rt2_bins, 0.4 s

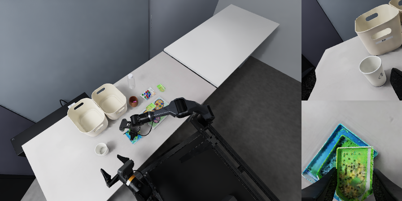R 280 116 41, 14 8 -99, 54 -84 0, 47. L 180 337 198, 97 18 -18, 8 -87 -48, 100. Camera -7 246 972, 36 -36 -86, -70 -72 1

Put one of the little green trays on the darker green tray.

0 129 138 126 128 127 133 151 128 128 128 128 128 128 0
